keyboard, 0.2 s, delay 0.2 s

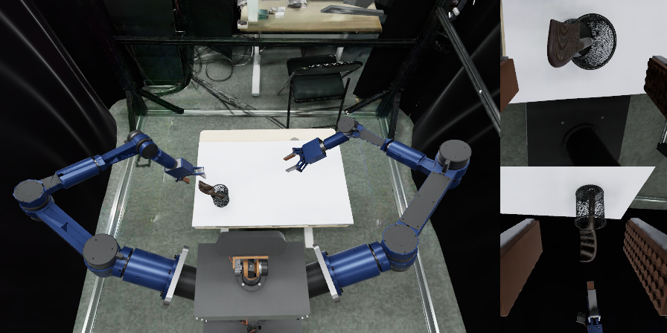R 153 1179 665, -74 66 -9, 11 0 -99, 51. L -247 1188 599, 35 93 12, 93 -36 10, 74. Camera 1449, -1 87 49, 100 1 0

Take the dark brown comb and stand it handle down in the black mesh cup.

R> z2 L> d1 f1
